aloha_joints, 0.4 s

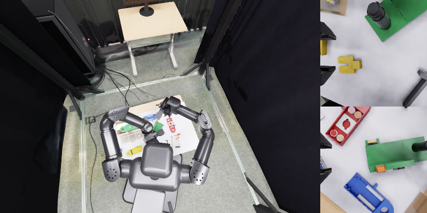R joints -85 -23 101 -83 -3 -1 76, 466 -28 153, -7 4 -100, 50 87 0, 29. L joints -106 21 -130 -127 152 40 44, 186 84 111, -16 8 -98, -82 -56 9, 43. Camera 66 -6 1294, 38 2 -92, 8 -100 2
[-1.856, 0.360, -2.270, -2.213, 2.656, 0.707, 0.768, 0.41, -1.486, -0.396, 1.764, -1.449, -0.060, -0.015, 1.331, 0.28]

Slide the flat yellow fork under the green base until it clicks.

[-1.819, 0.353, -2.261, -2.250, 2.695, 0.615, 0.861, 0.42, -1.486, -0.396, 1.764, -1.449, -0.060, -0.015, 1.331, 0.29]
